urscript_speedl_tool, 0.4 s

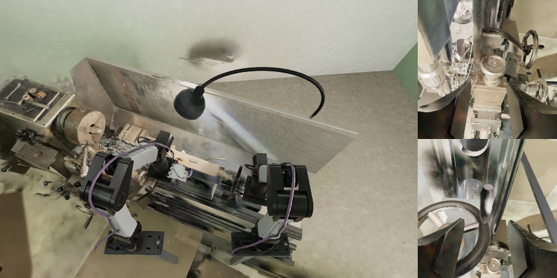R 162 990 314, 1 100 -1, -28 -1 -96, 56. L -223 939 394, 2 100 5, -27 5 -96, 47. Camera 925, 0 86 51, 100 0 0

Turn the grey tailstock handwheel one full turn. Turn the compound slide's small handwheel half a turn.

speedl(in_tool([0.000, 0.000, 0.000, 0.00, 0.00, 0.00]), a=5) # right
rq_move(92) # right
speedl(in_tool([-0.084, 0.112, 0.024, 0.26, 0.03, -0.04]), a=5) # left
rq_move(88) # left
